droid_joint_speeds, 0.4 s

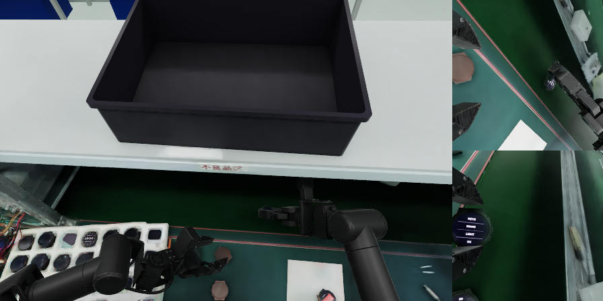R joints -26 -42 18 -89 -73 69 6, 495 -199 77, 32 60 -74, 30 -80 -52, 56. L joints -30 43 -60 -127 69 47 28, 349 -45 106, 41 -61 -68, -75 -65 14, 74. Camera 144 -139 1017, 53 9 -84, 8 -99 -6

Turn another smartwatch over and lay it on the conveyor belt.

[-0.13, 0.19, 0.42, -0.12, 0.51, 0.02, -0.55, 0.86, -0.03, -0.71, 0.13, 0.61, 0.78, 0.59, 1.27, 0.32]
